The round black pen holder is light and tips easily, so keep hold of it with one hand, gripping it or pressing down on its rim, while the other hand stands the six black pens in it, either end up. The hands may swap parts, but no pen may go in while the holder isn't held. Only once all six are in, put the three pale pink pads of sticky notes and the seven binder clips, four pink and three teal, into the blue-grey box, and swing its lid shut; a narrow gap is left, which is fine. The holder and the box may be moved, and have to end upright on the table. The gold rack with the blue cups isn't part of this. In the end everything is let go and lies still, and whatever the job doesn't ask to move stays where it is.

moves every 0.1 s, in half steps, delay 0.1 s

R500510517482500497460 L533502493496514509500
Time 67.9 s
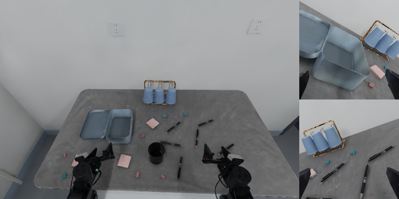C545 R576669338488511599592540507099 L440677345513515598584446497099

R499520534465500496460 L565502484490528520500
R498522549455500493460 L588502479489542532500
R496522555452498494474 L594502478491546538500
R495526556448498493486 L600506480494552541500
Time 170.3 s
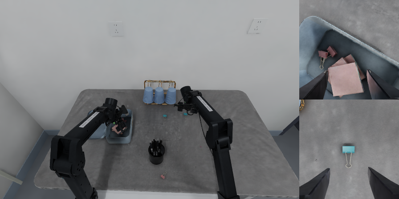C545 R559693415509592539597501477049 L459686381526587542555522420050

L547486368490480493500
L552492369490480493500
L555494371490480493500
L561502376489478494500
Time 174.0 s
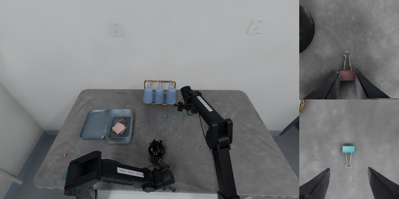C545 R559693415509592539597501477049 L516714318534584543581497442019

L497506498499502502482
L497506498
L497506498
L497506498
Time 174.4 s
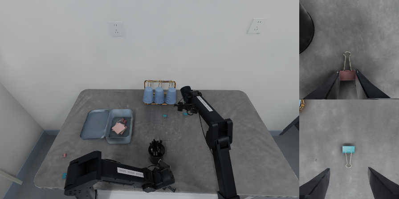C545 R559693415509592539597501477049 L516714318534583543581497441019

L497504498
L497504498
L497504498
L497504498
L497504498
L497502498
L497502498
L498502499
L496472499
L494442498499500504490
L469408504498500509490
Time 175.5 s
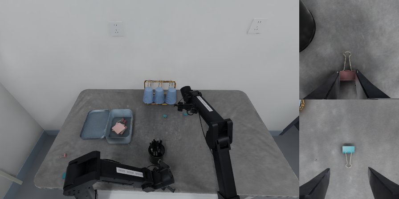C545 R559693415509592539597501477049 L514712317530586541580500440019

L450384513500500507490
L421386518499500512490
L407394520499502512490
L398402526499502512490
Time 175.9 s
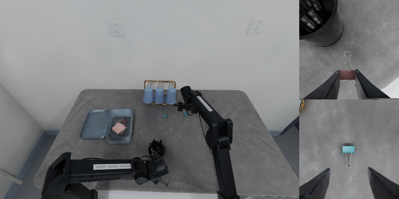C545 R559693415509592539597501477049 L500692319524589538580504441019

L396406532499502512490
L395410539496504512490
L396414544494506511490
L398422556494508511490
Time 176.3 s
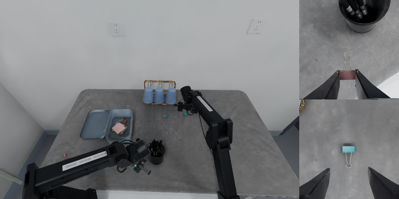C545 R559693415509592539597501477049 L479677327516593534580507441019

L397428563494510511490
L405442579493514512490
L411452591492516511490
L431476608490518513490
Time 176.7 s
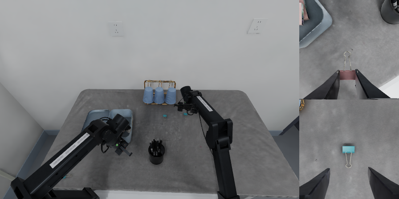C545 R559693415509592539597501477049 L460667341509596525578509438019

L445492619489518514490
L471522624488518513490
L488540622487516510490
L505564609487516508490
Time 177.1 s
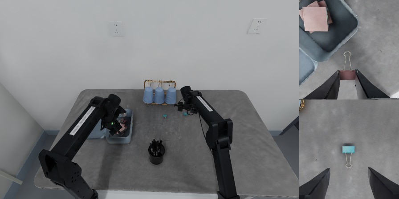C545 R559693415509592539597501477049 L452672364502599511571507430019

L515580599488514506490
L520590576490512500490
L520592560492510494490
L514580538496508492490
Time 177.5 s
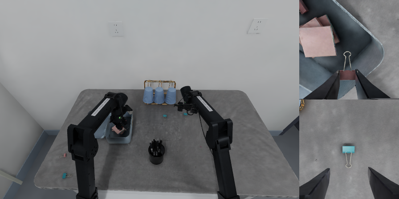C545 R559693415509592539597501477049 L454692376500600498566499425019

L512574524500506493490
L510556517505504494490
L508546516506502495490
L505520516508500496514
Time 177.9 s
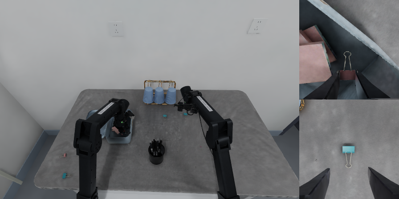C545 R559693415509592539597501477049 L455705377502600495564495423019

L505502514507500498514
L505494514507500498511
L504494511
L504492511
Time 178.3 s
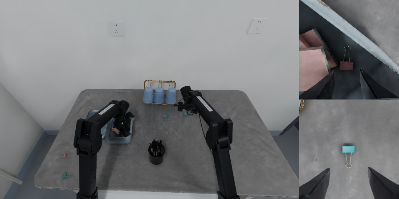C545 R559693415509592539597501477049 L455707378503600496564495423032

L504492511
L503492510
L504492508
L504494505
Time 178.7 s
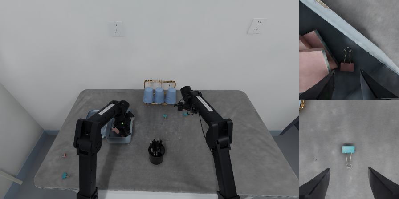C545 R559693415509592539597501477049 L455706379503600498564496423032

L502496504
hold
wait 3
L500466500
L500430500
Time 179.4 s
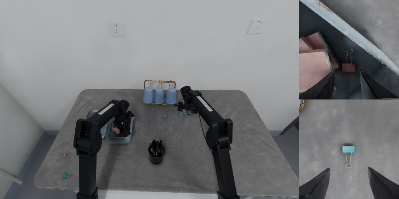C545 R559693415509592539597501477049 L456704380504600499564497423032

L488424486497472500518
L476434472497444500518
L447452450496416499510
L424458435497402500500
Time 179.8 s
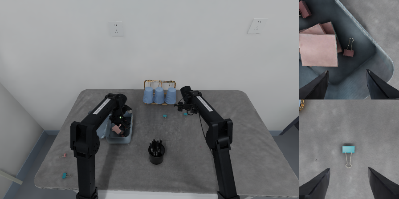C545 R559693415509592539597501477049 L452690377504600502583498444049

L403474419497398500500
L396486412497400500500
L394496412497404500500
L392502413499408502500
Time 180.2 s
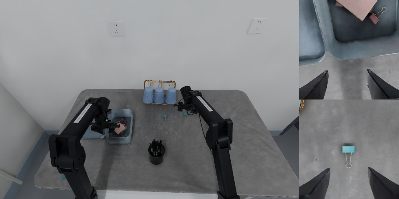C545 R559693415509592539597501477049 L433685360503600502600497504049

L392508413499410502500
L394512412499408502500
L395516413499406502500
L394518412499406502500
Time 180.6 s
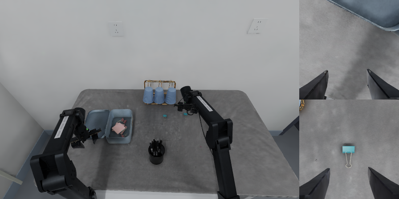C545 R559693415509592539597501477049 L413687343501600503580498560049

L397522414499404502500
L402524418499404502500
L413524426497406500500
L421524432497410500500
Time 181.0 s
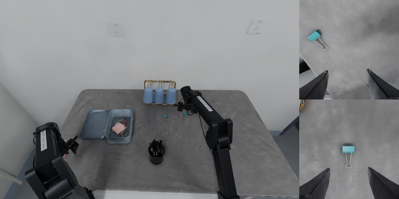C545 R559693415509592539597501477049 L394690328499600502530498595049

L437524445497420500500
L448524453497426500500
L472514471497456500500
L488508486497480500500
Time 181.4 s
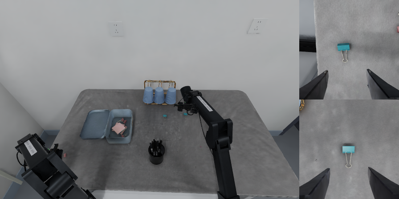C545 R559693415509592539597501477049 L384693320499600502486498599049

L500504493497494500500
L500504493
L499504492
L499504492
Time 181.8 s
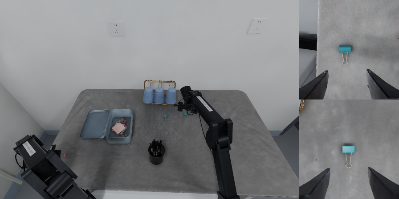C545 R559693415509592539597501477049 L384694320500600502484498599049

L498502493
L499502494
L498502496
hold
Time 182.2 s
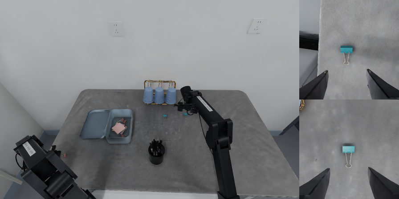C545 R559693415509592539597501477049 L384694320499600501484499599049

hold
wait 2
L500536500500502500500
L500572500499506502500
L497586500500506503500
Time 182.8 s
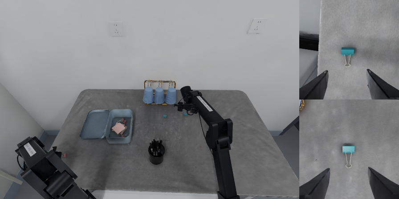C545 R559693415509592539597501477049 L385701319500600500484500599049

L494580505502506504500
L492564507503506502500
L492550507
L495526506502502501460
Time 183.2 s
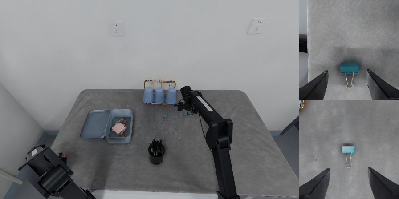C545 R559693415509592539597501477049 L384714319499600500486500599049

L499508504502502501460
L500502500500502500465
L504502498498502499478
L504502498498502499478
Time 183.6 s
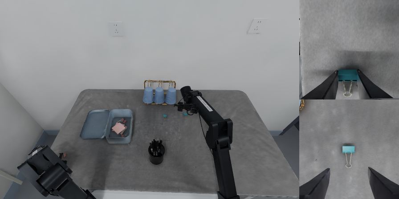C545 R559693415509592539597501477049 L384715319498600501486498599023

L504502498498502499478
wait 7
L504476501500506500490
L503450502500512500490
L519428534500540500490
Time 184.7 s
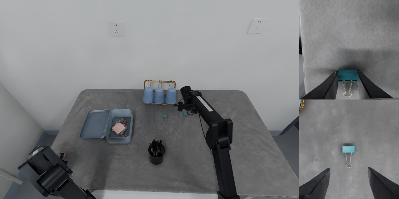C545 R559693415509592539597501477049 L386712318500600499491501600023

L535418567502564501490
L560424590503568500490
L572430597503560500490
L580438603503550500490
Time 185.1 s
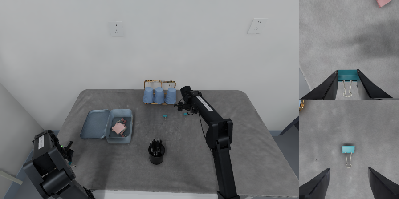C545 R559693415509592539597501477049 L395698334500600500532500595023

L583444606502544501490
L587452604502538501490
L590456600502536501490
L595462597502534501490
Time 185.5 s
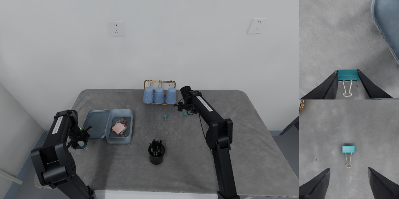C545 R559693415509592539597501477049 L413690353500600500560500580023

L599466595502534501490
L607476591503534500490
L610484586503536500490
L611504569503536500490
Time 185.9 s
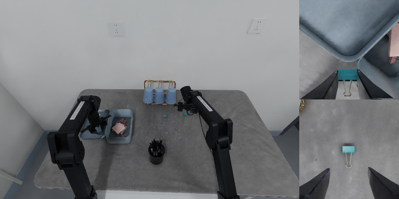C545 R559693415509592539597501477049 L434686371500600499579500562023

L608520557503538500490
L583548536504534501490
L560568523507532500490
L527578518507518500490
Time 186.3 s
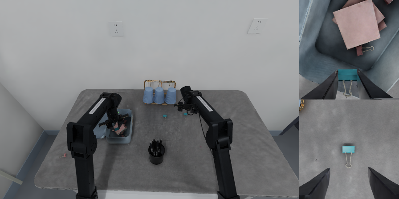C545 R559693415509592539597501477049 L451695376500600498591501542023

L510582517507508498490
L501568518507502498490
L501552518508500499490
L501524518508500499514
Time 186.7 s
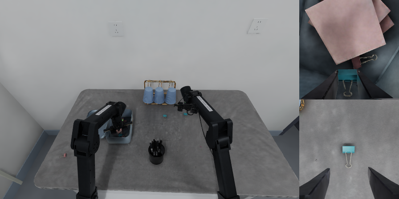C545 R559693415509592539597501477049 L452709376500600499593500538023

L501506516506498499514
L500498513504498498511
L500498510
L500496513
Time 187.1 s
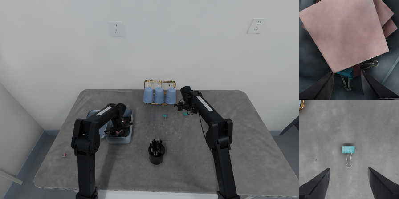C545 R559693415509592539597501477049 L452711376500600499593500538035

L500496513
L500496510
L501498506
L502498504
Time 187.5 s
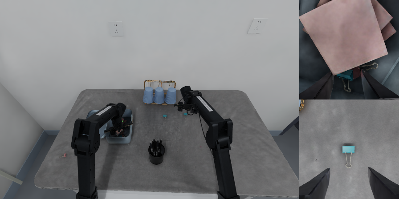C545 R559693415509592539597501477049 L452711377500600500592500538035

L503498502
hold
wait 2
L500462500
L500424500
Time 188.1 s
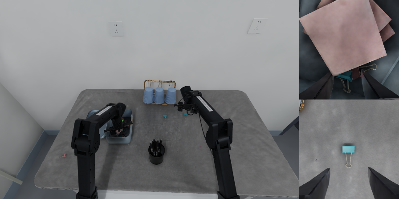C545 R559693415509592539597501477049 L452709378501600501592499538035

L486410492499480502500
L475416483496458502500
L431430465494434501515
L395438450494422501515
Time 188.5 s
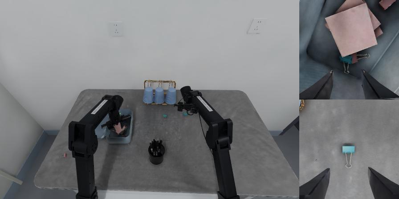C545 R559693415509592539597501477049 L448693377501600502582498557042

L371452442496422502508
L370468439496430502500
L373482439496436502500
L372486441497438500500
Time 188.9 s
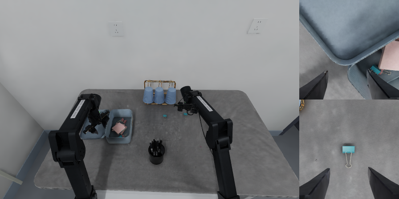C545 R559693415509592539597501477049 L425685369499600501550499586050

L372496441497440500500
L371502438497440500500
L376514441498438499500
L379522444500436500500
